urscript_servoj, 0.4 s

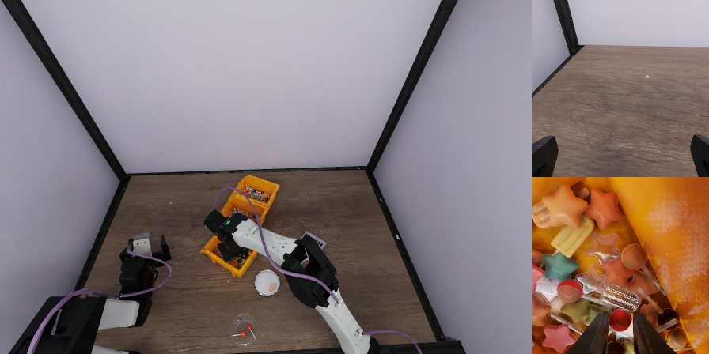R joints 48 133 111 -59 8 21, 340 40 26, 19 1 -98, 43 -90 7, 16. L joints -4 89 13 62 -16 -2, 361 331 97, 95 21 -23, 20 -98 -5, 87. Camera -55 -30 873, 66 -5 -75, -5 -100 1
servoj([0.8352, 2.3292, 1.9349, -1.0257, 0.1348, 0.3656]) # right
rq_move(209) # right
servoj([-0.0715, 1.5495, 0.2203, 1.0866, -0.2724, -0.0312]) # left
rq_move(1) # left

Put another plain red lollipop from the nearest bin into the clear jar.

servoj([0.8347, 2.3604, 1.9335, -1.0234, 0.1287, 0.3663]) # right
rq_move(193) # right
rq_move(0) # left
